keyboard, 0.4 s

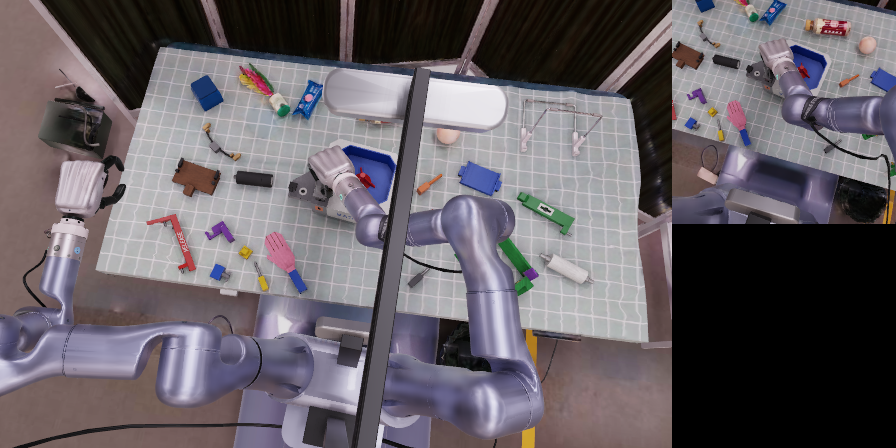R -37 1034 403, -44 86 -25, -47 1 88, 18, tips -27 95 109, -46 111 134, -41 79 80, -55 82 68, -71 77 58. L -438 893 364, 48 76 44, 5 -52 85, 26, tips 9 101 120, 30 119 148, 33 77 94, 46 80 80, 63 78 73. Camera 1177, 0 96 28, 100 0 0

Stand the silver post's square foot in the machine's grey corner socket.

R> w1 x18 L> z6
